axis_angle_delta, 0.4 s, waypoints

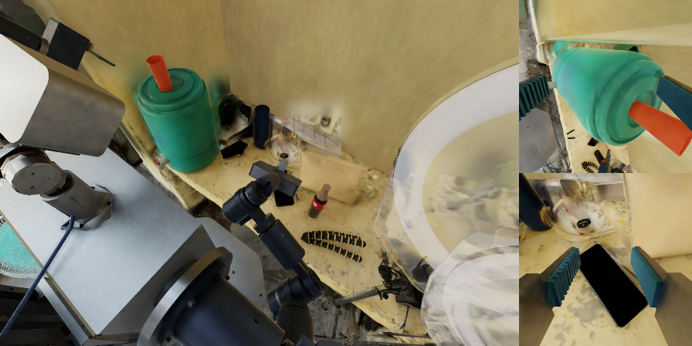R 474 -70 708, 73 13 -67, 13 -99 -5, 47. L 257 507 981, 57 2 -82, 82 0 57, 92. Camera 38 -279 1427, 43 33 -84, 60 -80 0

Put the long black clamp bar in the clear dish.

right position: -1.8 -7.1 1.0; rotation: -0.01 0.75 -0.66 6.1; gripper: 4.5
left position: 0.0 0.0 0.0
